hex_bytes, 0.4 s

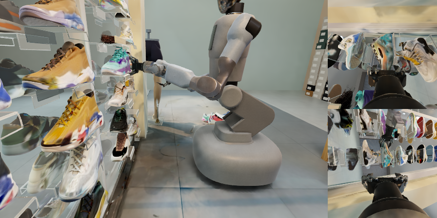R -50 164 1408, -96 -28 -2, 27 -96 6, 103. L -273 70 1226, -86 -3 52, -2 100 3, 80. Camera 831, 0 30 95, 100 0 0

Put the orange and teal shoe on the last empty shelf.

8008008008008008000008027F677A80080080038D
